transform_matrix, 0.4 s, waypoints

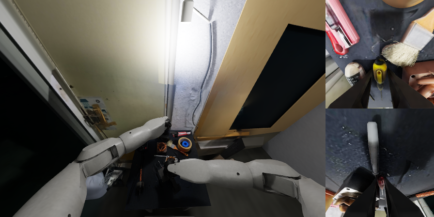R 358 35 19, 16 9 -98, -48 87 0, 17. L 621 40 16, 2 0 -100, -98 19 -2, 37. Base. Camera 155 60 751, 76 0 -65, 0 -100 0
right matrix: -0.860 -0.485 0.159 0.358 -0.477 0.875 0.086 0.035 -0.181 -0.002 -0.984 0.019; gripper: 0.017
left matrix: -0.189 -0.982 0.019 0.621 -0.982 0.189 0.001 0.040 -0.005 -0.019 -1.000 0.016; gripper: 0.037
base: 0.000 0.000 0.000

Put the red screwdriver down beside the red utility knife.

right matrix: -0.903 -0.405 0.143 0.352 -0.400 0.915 0.062 0.033 -0.156 -0.001 -0.988 0.073; gripper: 0.000
left matrix: -0.198 -0.980 0.005 0.614 -0.980 0.198 0.003 0.038 -0.004 -0.004 -1.000 0.082; gripper: 0.044
base: 0.000 0.000 -0.001
